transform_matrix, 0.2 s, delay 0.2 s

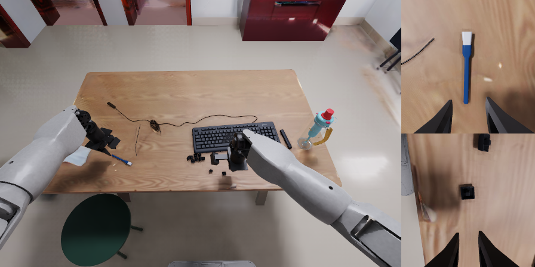R 508 -80 61, -1 5 -100, 100 6 -1, 20. L 583 450 81, -11 -23 -97, -91 42 0, 34. Base. Head 0 56. Camera 158 60 842, 56 0 -83, -1 -100 0
right matrix: -0.057 0.998 -0.013 0.508 0.997 0.058 0.051 -0.080 0.052 -0.010 -0.999 0.061; gripper: 0.020
left matrix: -0.401 -0.910 -0.108 0.583 -0.880 0.415 -0.231 0.450 0.255 0.002 -0.967 0.081; gripper: 0.034
base: 0.000 0.000 0.000
head: 0.000 0.971

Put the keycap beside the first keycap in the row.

right matrix: -0.025 1.000 0.005 0.517 1.000 0.025 0.010 -0.005 0.010 0.005 -1.000 0.079; gripper: 0.030
left matrix: -0.401 -0.910 -0.109 0.583 -0.880 0.415 -0.231 0.450 0.256 0.003 -0.967 0.081
